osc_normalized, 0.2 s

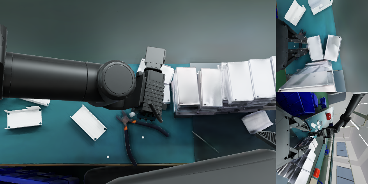R 149 -213 191, 68 68 -26, 71 -71 0, 70. L 276 -4 17, 0 0 -100, -26 -97 0, 24. Camera 148 35 836, 22 -2 -97, -11 -99 0

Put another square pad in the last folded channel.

[0.000, 0.000, 0.000, 0.000, 0.000, 0.000, -0.29, 0.003, 0.003, 0.002, 0.000, 0.001, -0.005, 0.53]
